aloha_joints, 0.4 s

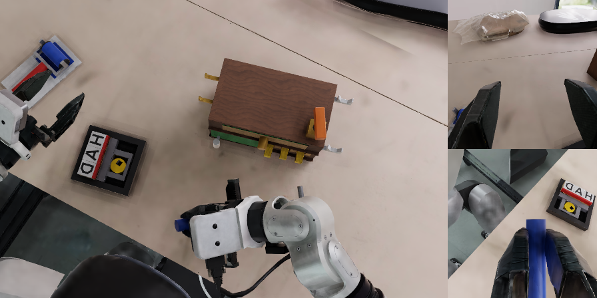R joints -54 -43 40 -29 21 24 72, 155 30 127, -40 70 -59, 77 61 20, 16. L joints 50 60 24 -32 -60 -15 0, 225 280 140, 97 -9 -20, -9 -100 1, 54. Camera 146 -27 832, 17 10 -98, 50 -87 0
[0.878, 1.045, 0.414, -0.563, -1.055, -0.263, -0.001, 0.66, -0.936, -0.752, 0.701, -0.501, 0.374, 0.419, 1.255, 0.19]

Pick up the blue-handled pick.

[0.878, 1.045, 0.414, -0.563, -1.055, -0.263, -0.001, 0.67, -0.703, -0.829, 0.417, -0.494, 0.557, 0.209, 1.180, 0.00]
